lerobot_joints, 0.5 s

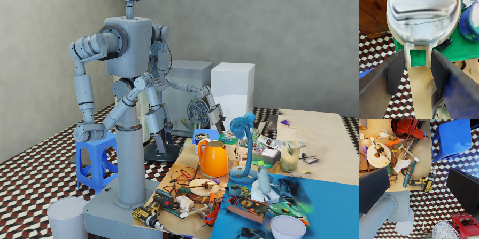R joints 114 -71 -80 -118 23 124 3, 383 -407 393, 25 2 -97, -2 -100 -3, 88. L joints -85 -77 112 -104 4 73 -19, 447 428 153, 35 6 -94, -10 -99 -10, 38. Camera 913 -1675 1017, -32 88 -34, 94 34 0
{"right_j1.pos": 114.4, "right_j2.pos": -71.0, "right_j3.pos": -80.0, "right_j4.pos": -118.0, "right_j5.pos": 23.1, "right_j6.pos": 123.6, "right_j7.pos": 3.0, "right_grip.pos": 100, "left_j1.pos": -85.3, "left_j2.pos": -77.1, "left_j3.pos": 112.3, "left_j4.pos": -104.0, "left_j5.pos": 4.5, "left_j6.pos": 72.5, "left_j7.pos": -19.3, "left_grip.pos": 43}

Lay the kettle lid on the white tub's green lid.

{"right_j1.pos": 114.6, "right_j2.pos": -70.9, "right_j3.pos": -79.8, "right_j4.pos": -117.8, "right_j5.pos": 23.2, "right_j6.pos": 123.7, "right_j7.pos": 2.8, "right_grip.pos": 100, "left_j1.pos": -85.3, "left_j2.pos": -77.2, "left_j3.pos": 112.3, "left_j4.pos": -104.0, "left_j5.pos": 4.5, "left_j6.pos": 72.5, "left_j7.pos": -19.3, "left_grip.pos": 59}
